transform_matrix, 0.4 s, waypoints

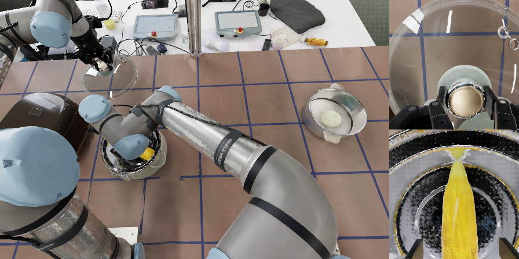R 428 268 101, 0 0 -100, 87 -48 0, 88. L 720 377 241, 0 0 -100, 1 -100 0, 47. Camera 182 -2 803, 40 3 -91, -2 -100 -4
right matrix: 0.484 0.875 -0.002 0.428 0.875 -0.484 0.005 0.268 0.003 -0.004 -1.000 0.101; gripper: 0.088
left matrix: 1.000 0.010 0.000 0.720 0.010 -1.000 0.001 0.377 0.000 -0.001 -1.000 0.241; gripper: 0.047

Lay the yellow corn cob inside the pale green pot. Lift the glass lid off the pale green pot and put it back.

right matrix: 0.484 0.875 -0.003 0.433 0.875 -0.484 0.004 0.183 0.001 -0.005 -1.000 0.181; gripper: 0.087
left matrix: 1.000 0.010 0.000 0.720 0.010 -1.000 0.001 0.377 0.000 -0.001 -1.000 0.242; gripper: 0.006
